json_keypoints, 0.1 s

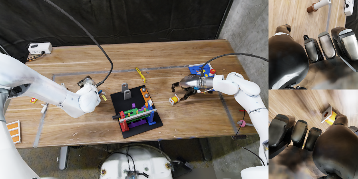R 513 -261 60, -11 23 -97, -90 -43 0, 55, tips -24 -134 241, -23 -201 242, 3 -143 142, 23 -147 143, 40 -148 124. L 557 270 71, 8 71 -70, 98 -17 -6, 41, tips -46 142 233, -46 192 233, -19 151 138, 1 153 133, 18 163 120. Camera 34 36 875, 55 -5 -83, -10 -100 0
{"right": {"points": [526.0, -288.5, 176.4, 546.6, -245.1, 60.2, 478.9, -277.1, 60.4], "thumb": [-23.7, -133.9, 241.0], "index": [-22.6, -201.1, 242.1], "middle": [2.9, -143.3, 141.8], "ring": [22.9, -146.8, 142.9], "little": [39.9, -148.3, 124.4]}, "left": {"points": [547.1, 185.2, 154.9, 586.5, 265.0, 68.9, 527.1, 275.5, 72.7], "thumb": [-46.0, 141.8, 233.2], "index": [-45.5, 191.6, 233.0], "middle": [-19.4, 150.6, 138.3], "ring": [1.2, 152.5, 133.1], "little": [17.9, 163.5, 120.4]}}

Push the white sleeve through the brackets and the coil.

{"right": {"points": [526.1, -287.7, 175.9, 546.1, -244.5, 59.7, 479.5, -276.1, 59.9], "index": [-22.6, -200.9, 242.1], "middle": [2.8, -143.4, 141.7]}, "left": {"points": [543.5, 195.4, 133.0, 595.7, 281.1, 60.2, 535.8, 297.2, 62.6], "thumb": [-45.7, 142.4, 233.1], "index": [-45.5, 191.5, 233.0], "middle": [-19.3, 150.6, 138.4]}}
